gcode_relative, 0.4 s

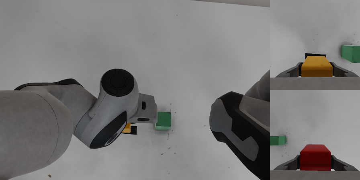R 372 -345 163, 0 0 -100, 0 -100 0, 48. L 374 -12 78, 0 0 -100, 1 -100 0, 47. Camera 140 -59 898, 38 2 -93, 5 -100 0

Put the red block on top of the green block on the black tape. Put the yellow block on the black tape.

T1 G91 G1 X-1.8 Y-22.0 Z3.8 A0.1 B0.0 C-0.2 S3.9
T2 G91 G1 X-1.1 Y-0.6 Z0.4 A0.0 B0.0 C0.0 S3.2
